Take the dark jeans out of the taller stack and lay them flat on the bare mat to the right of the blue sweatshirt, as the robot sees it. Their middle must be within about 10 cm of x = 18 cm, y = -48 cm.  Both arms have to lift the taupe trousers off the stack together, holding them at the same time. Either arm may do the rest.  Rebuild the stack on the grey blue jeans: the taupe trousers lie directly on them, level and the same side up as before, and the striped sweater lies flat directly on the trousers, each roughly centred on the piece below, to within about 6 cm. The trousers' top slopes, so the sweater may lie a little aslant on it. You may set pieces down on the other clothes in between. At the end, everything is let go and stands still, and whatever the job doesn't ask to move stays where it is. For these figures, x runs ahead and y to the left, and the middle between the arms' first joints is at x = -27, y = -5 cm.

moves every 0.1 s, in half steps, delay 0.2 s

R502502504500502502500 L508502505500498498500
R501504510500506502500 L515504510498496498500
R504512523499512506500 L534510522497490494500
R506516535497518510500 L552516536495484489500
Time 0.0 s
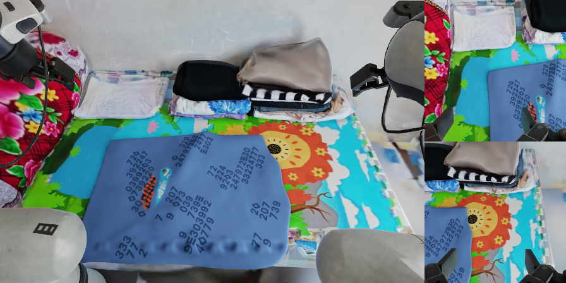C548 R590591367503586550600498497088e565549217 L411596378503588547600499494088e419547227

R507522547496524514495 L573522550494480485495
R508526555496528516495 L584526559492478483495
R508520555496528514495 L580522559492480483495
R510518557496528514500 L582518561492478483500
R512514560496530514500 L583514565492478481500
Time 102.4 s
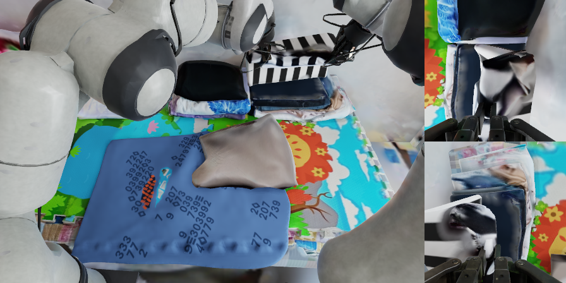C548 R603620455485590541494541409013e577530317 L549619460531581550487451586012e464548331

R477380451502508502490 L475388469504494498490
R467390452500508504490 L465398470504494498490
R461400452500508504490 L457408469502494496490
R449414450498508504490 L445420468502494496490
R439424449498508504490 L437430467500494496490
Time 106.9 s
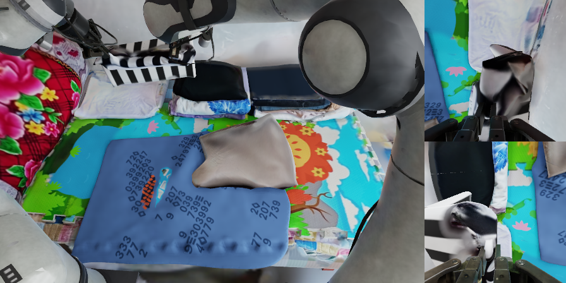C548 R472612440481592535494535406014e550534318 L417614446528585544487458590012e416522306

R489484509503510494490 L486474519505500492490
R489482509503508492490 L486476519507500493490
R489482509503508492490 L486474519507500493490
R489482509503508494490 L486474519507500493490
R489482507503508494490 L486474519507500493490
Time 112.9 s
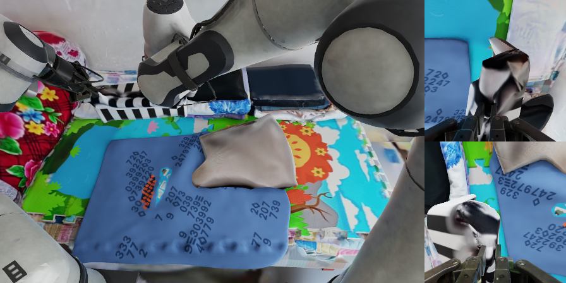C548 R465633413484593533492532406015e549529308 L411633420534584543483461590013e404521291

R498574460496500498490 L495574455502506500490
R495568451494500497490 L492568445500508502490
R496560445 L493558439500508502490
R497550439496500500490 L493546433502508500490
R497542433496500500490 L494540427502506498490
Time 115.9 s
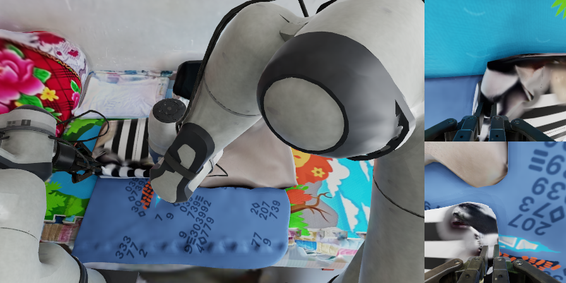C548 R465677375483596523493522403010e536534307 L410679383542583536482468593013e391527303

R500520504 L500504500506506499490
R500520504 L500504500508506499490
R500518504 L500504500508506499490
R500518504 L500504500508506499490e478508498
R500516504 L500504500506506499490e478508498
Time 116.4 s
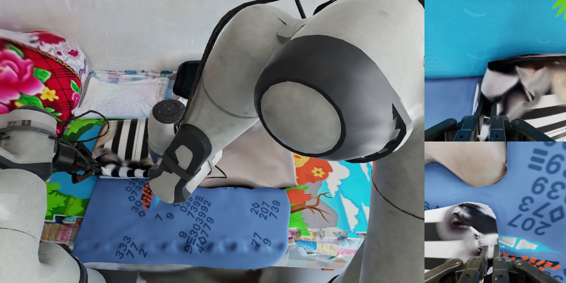C548 R465678375483596523493522403010e535535306 L410679383541584536482469593013e391527303

R500514502 L500504500506506499490
R500512502 L500504500506506499490
R500512502 L500504500506506499490
R498512502 L500504500506506499490
R498512502 L500504500506506499490
R498512502 L500504500506506499490
R498512502 L500504500506506499490
R498512502 L500504500506506499490
R498512502 L500504500506506499490
R498512502 L500504500506506499490
R498512502498498498520 L500504500506506499517
R498512502498498498520 L500504500506506499517
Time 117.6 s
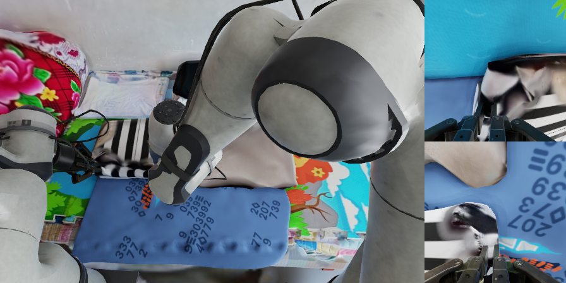C548 R465678375483596523493522403010e534535306 L410679383541583536482468593013e391527303

R498512502498498498520 L500504500506506499517
R493506507500500500509 L511506495506508497510
R486498517 L530510483504512496500
R486498517 L536510482503514494500
R486498517 L532510481502512496500
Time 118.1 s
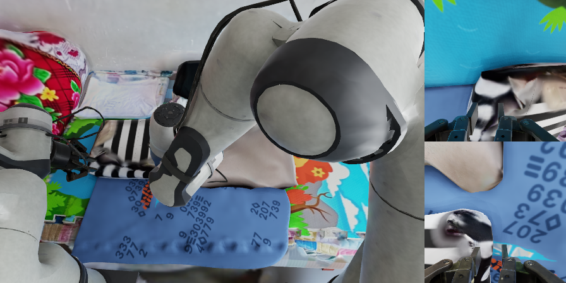C548 R466680374484596521495521402030e534535306 L405679385539583539480466592030e390527303

R486498515 L522508484500508498500
R489498513 L511504489
R493498511 L503502494
R495498506
R500492504 L496494500
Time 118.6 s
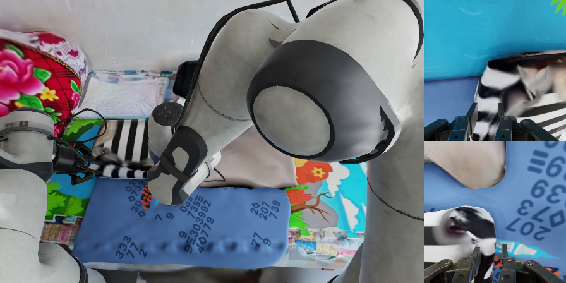C548 R465680375484596522494521402030e533536307 L410680383543582538484465592030e387528302

R502484500 L496486500
R506470503 L498472500
R510454503 L500458500
R523436511 L508450499
R539420514 L517452494491498505500
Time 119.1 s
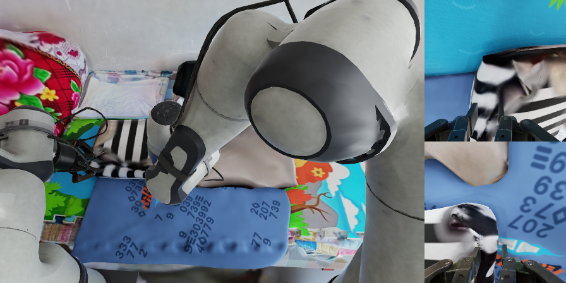C548 R464680376484596522494521402030e533536307 L411677385544580540485463592030e388528301

R560412523500500500505 L539462496487500505504
R576408526500500500505 L554468502486500502500
R575422516 L550480501488500503500
R585434513 L557488508490500503500
R589446510 L563492515490500503500
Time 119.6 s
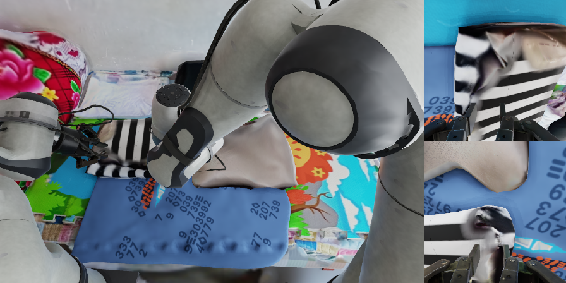C548 R469671383484596523494522403035e538533306 L418665390544580541484462591034e395524293

R595452512500500502500 L572492522490498501500e551488534
R599452515502500502508 L581490533492498501509
R599452515502500502508 L584492539492496503509
R597452515502498502507 L582500539489496505508
R574456504 L555510528489496507500
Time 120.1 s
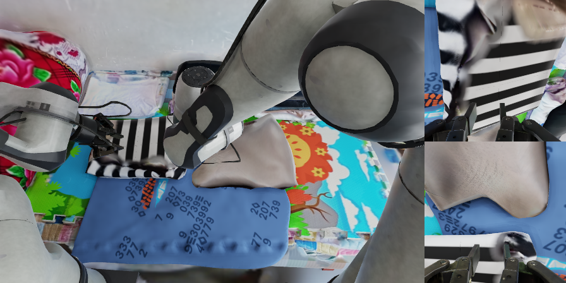C548 R482666391485596523493522403039e546529306 L431660395545580540486462592038e398523294

R572458504 L553516530489496509500
R576458504 L557516532489494509500
R585456511 L570514540489494507500
R570460502 L555518530489494507500
R574460504502500502505 L559520533489496509505
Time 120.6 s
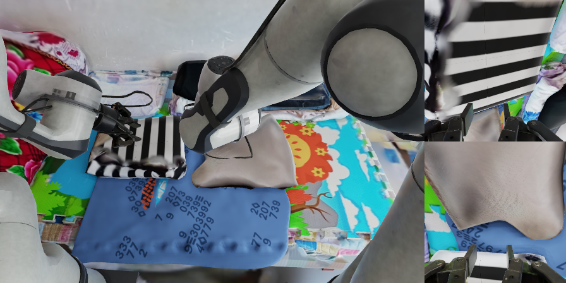C548 R495663398485596524494523403043e551527306 L444656401546579540486462592043e405522299

R576460506502500502505 L563522535489496507505
R585460511 L576518542489496507505
R570462504 L561522533489496505500
R574462504 L565526533489496507500
R574462506 L569528536489496505500
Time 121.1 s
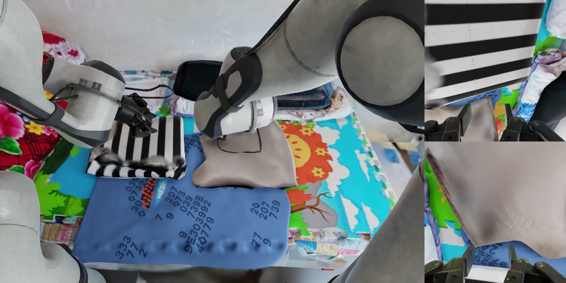C548 R508661405485596525494524403048e555527306 L457653408546580540486463592048e415522304

R581462513 L580526541489496505500
R566464507 L563530531489496505500
R567462511502500502500 L565534533489496507500
R567462517 L571536534489496507500
R574460524 L582532541489496505500
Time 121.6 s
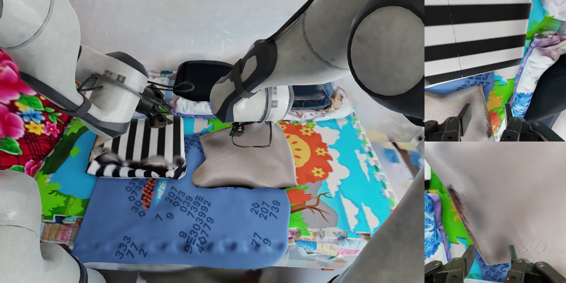C548 R521659410485596525493524403048e559526306 L469650415545580539486463592048e426522307

R559462516 L565536531489496505500
R562462519 L567538533489496505500
R564464521502498504500 L571540534489496505500
R573464528 L582538539489496505500
R558468520 L565540529489496505500e583536531
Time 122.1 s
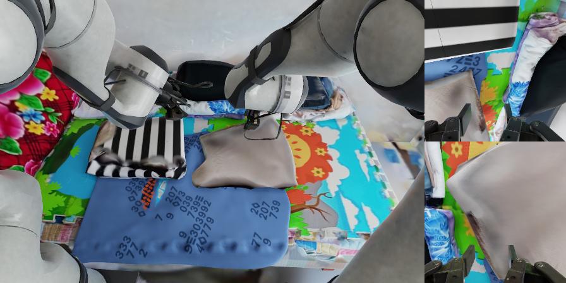C548 R533657416485596525493525403048e561526307 L481648422545580539486463592048e437524310

R562470523502500502500 L569544532489496507500e583540533
R563472527 L571546534487498507500
R573474532 L574544540487498507500
R557478526 L555550532487498509500
R563480531 L557554532487498509500
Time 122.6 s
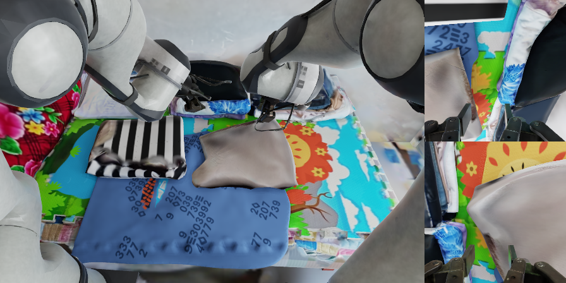C548 R544654422484595526493526404048e564526308 L495645428546579540485463592048e446528312

R565482535502500500500 L563556533487498509500
R574482542 L577554536487500509500
R559486533 L559558529487500509500
R563486533 L563562531487500509500
R566488537 L565566533485498508500
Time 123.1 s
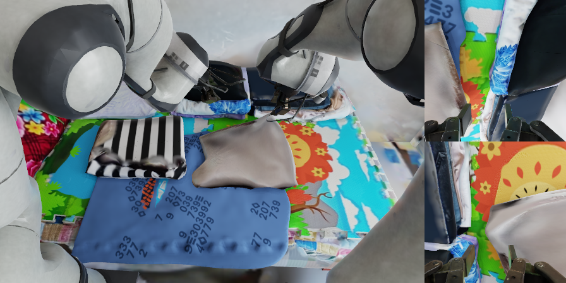C548 R557652428484595527493527404048e566527311 L507643435546579540484463591048e454532314

R576486542 L577564536485498508500
R561488533 L557568528485498508500
R565492535502500502500 L561574531487500511500
R566494537 L565580533487500511500
R576496542 L574582538485498508500
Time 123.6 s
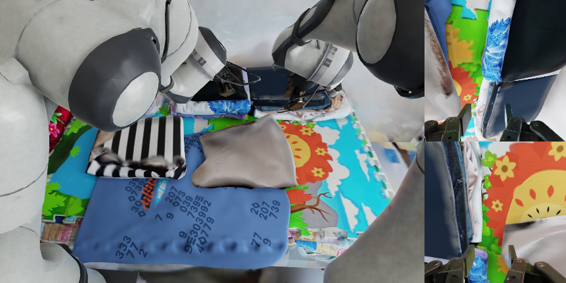C548 R568652435484595528493527404048e567529315 L520641442546579540484463592048e462538317

R561494533 L555582528485498508500e553572546
R565498535 L557590530485498510500e553578550
R568502538502500500500 L561596533485498510500
R576504542 L570596538485498508500
R563502533 L553594530485498508500
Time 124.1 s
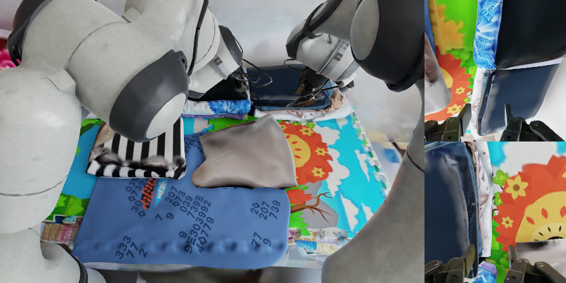C548 R580653441484595528494528404048e569532321 L533641448546579540485463592048e470545321

R563504535 L553602530485498510500
R559504535 L551606528485498510500
R557502534 L551606528485498510500
R549498529 L540604520485498510500
R544498525 L532604518485498510500
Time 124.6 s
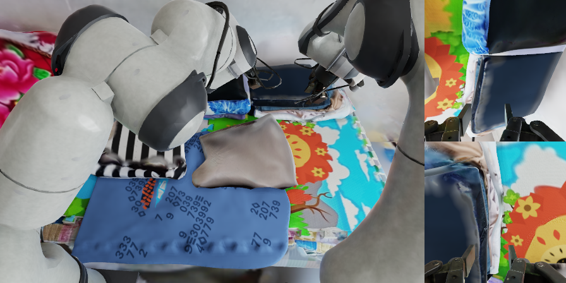C548 R591656447484594529494528404048e571536328 L544643455546579540485463592048e475554326

R538494522502502502500 L525602513485498508500
R532492520 L519600510483498508500
R529490515 L515598508483498508500
R527490513 L510598505483498510500
R521488510 L504596500483496510500
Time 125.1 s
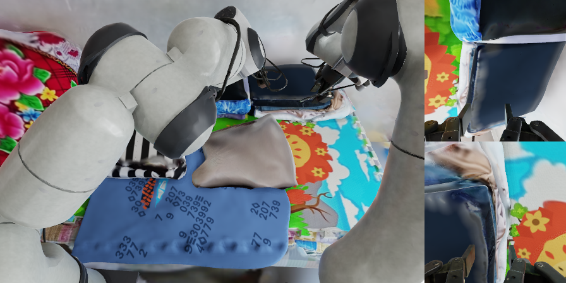C548 R597659451485594529493528404048e573540332 L552645459547579540485463592048e479562330

R521488510 L504598498483496510500
R521488510 L504598498485496510500
R521488510 L504600498485498510500
R517486508 L498600498485498510500
R513486505 L492600495483496510500
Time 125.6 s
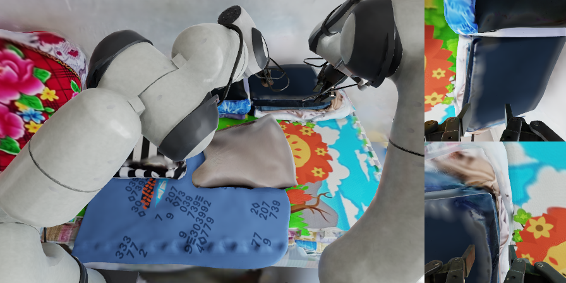C548 R600660453485594529493528404048e574542334 L556646461547579540485463592048e479566332

R510484503 L489598493483496510500
R508482501 L487596491483496510500
R508482501 L485594490483496510500
R508482501 L485594488483496510500
R506484499 L487586493485496508500
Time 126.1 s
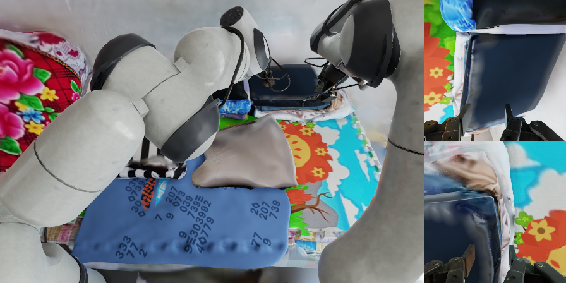C548 R601660454485594529493528404048e575543335 L557647462547579539486463592048e480568333

R504486496 L490568495491496507500
R500490496 L496542498496498504500
R497492494 L500518498
R495494493
R495494493 L500488498
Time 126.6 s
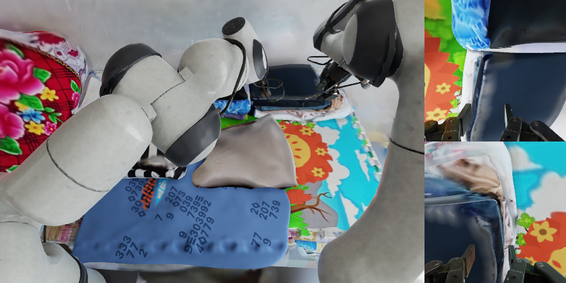C548 R603659454484594530492529404048e576542335 L555659461543584535486468594048e481573335

R497496492 L498490498
R499498492 L496492498
R501500492 L494494495
R501502490 L494496495
R501502492 L497496494
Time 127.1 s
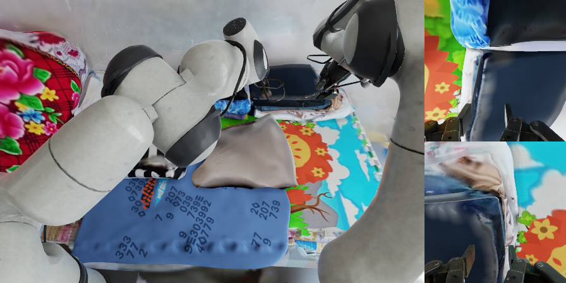C548 R602658455483594530493529405048e576542334 L556659461543583535486468594048e481574335

R501502494 L497496494
L497498494
L497500494
L495502493
L495502493
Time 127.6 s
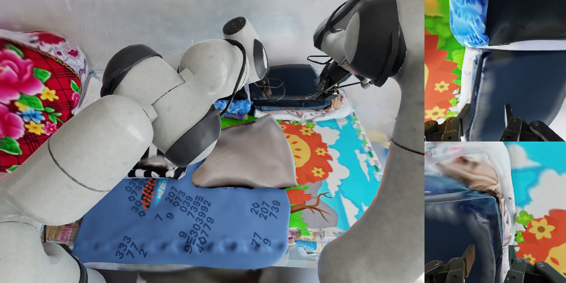C548 R602658453483594529492528404048e576542334 L556658461543583535485468594048e481573335

L497502494
L501500494
L503500494
L502500496
hold
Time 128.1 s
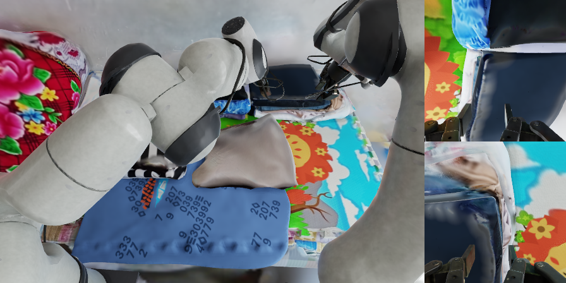C548 R602658453483594529492528404048e576542334 L555658461543583535485469594048e481573335

hold
hold
hold
hold
hold
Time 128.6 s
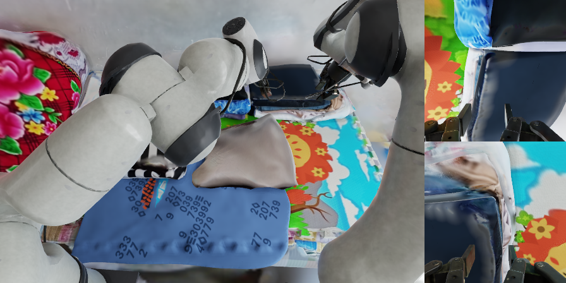C548 R602658453483594529493528404048e576542334 L555658460543583534485469594048e481572335

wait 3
R500504500 L498504504
R500508502 L498506504
R498520504 L499516506
R497530506502502500500 L499526506500502500500
R497542510 L501538508
R496552514502504500500 L505548511500504500500
R498556518 L506552515
R500554520502506502500 L508552519
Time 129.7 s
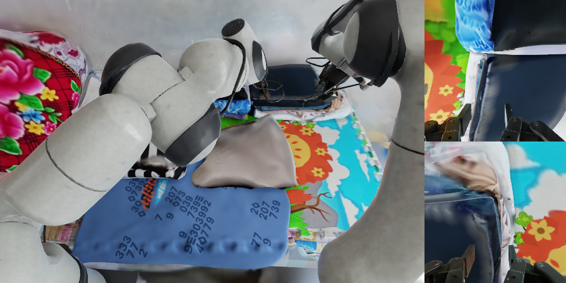C548 R602660453485594530493529405048e575542334 L554660460543584533487469594048e481573335

R500548522502506504500 L512546521502502496500
R502534522502506504500 L516534524
R501528524504506504500 L519528524503502494505
R501524526503506506500 L519524526503502494505
R499526528503506506500 L521526526503502494505
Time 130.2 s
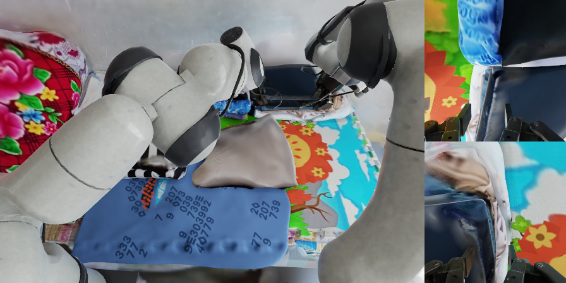C548 R601667453487595529493528404048e575545337 L553667459542585532489470595048e481575336

R501526528503506506500 L521528526503500494500
R501526528503506506505 L521528524503500494500
R503526530503506506505 L521528524503500494500
R503522530503506506460 L522522522503500492460
R503518528504504504460 L521518524503500492460
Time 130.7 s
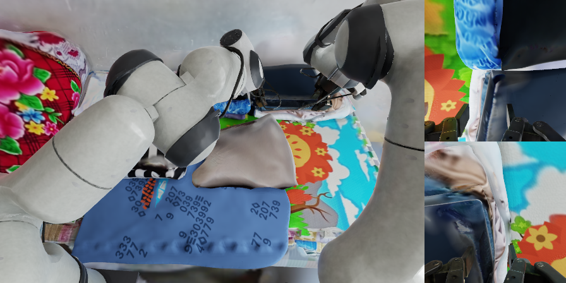C548 R601670453487595529492528404051e575546338 L553669459542585531490470595053e481576337

R503514528504504504460 L519514524503500492460
R502520520501504506465 L520518518501500492464
R502524516499504506479 L521524512501500494479
R501526512499504506486 L521526510501500494488
R500526514499504506486 L519526508
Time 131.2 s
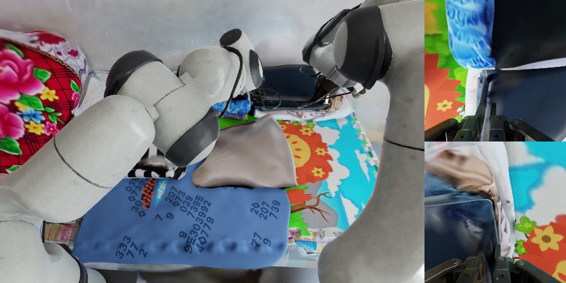C548 R601669455487594531492530405014e575546339 L553668461542585533490468594007e480577338

R501524512499502506486 L517526506
R501524512 L518526504
R501524512 L518526504
R501522512 L516524502
R501522512 L516524502
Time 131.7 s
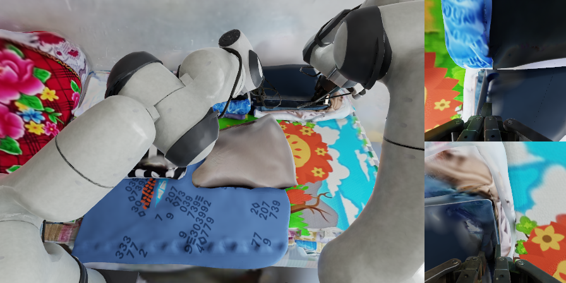C548 R601669455487594531490530405014e575547339 L553669462543584533489468594000e480578339

R501522512 L516524502
R501522512 L516524502
R501522512 L516524502
R501522512 L516524502
R501522512 L516524502
R501522512 L516524502
R501522512 L516524502
R501522512 L516524502
R501522512 L516524502
R501522512 L516524502
R501522512 L516524502
R501522512 L516524502
R501522512 L516524502
R501522512 L516524502
R501522512 L516524502
R501522512 L516522502500500500514
R501522512 L516520502500500500507
R501522512 L516512502504500504523
R501524510 L513506505505498507511
R501524508 L513498505507498509535
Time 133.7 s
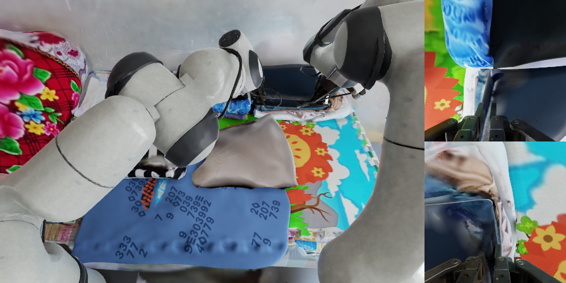C548 R601669456486594531490530405014e575547339 L554669462544584533490469594010e480578339

R501524506 L511484511509496513523
R501524506 L508474517511494513531
R502524504 L508470521511494513519
R502524504 L505478525509494509513
R502524504 L505486527507496507500
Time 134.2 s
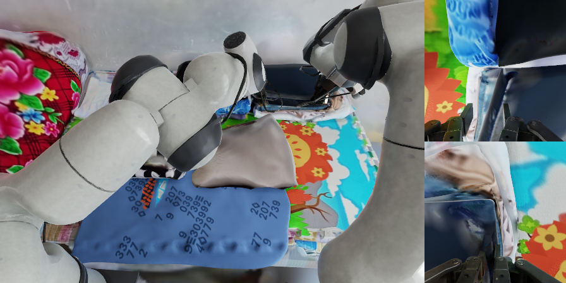C548 R601669456486594532489530405013e575547339 L555670461540585534491467594048e482580337

R502524504 L503500525505496507500
R502524504 L504506523505496507500
R502524504 L506504521506496505500
R502524504 L506504521506496505500
R502524504 L506502521506496503500
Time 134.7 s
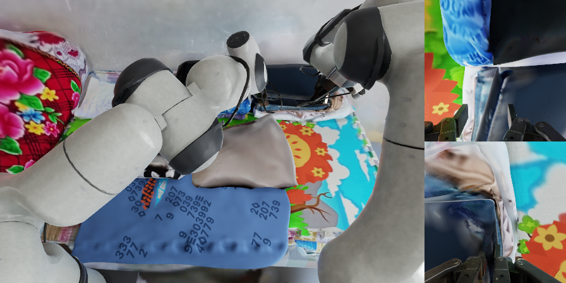C548 R601669456486594532489530405013e575547339 L555670462539585535492465593056e482581337

R502524504 L506500521506496503500
R502524504 L504502519504496502500
R502524504 L504506519504496502500
R502524504 L502506516504496502460
R502524504 L502506516504496502460
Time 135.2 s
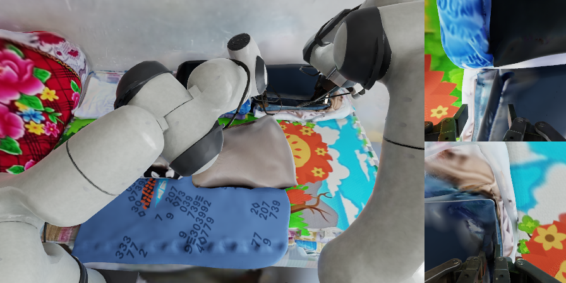C548 R601669456486594532489530405013e575547339 L555671462538585536492464593056e483583338

R502524504 L502504516502496502460
R502524504 L504514504500496504461
R502524504 L504520498498498504476
R502524504 L505524494497498506485
R502524504 L505524494497498506494
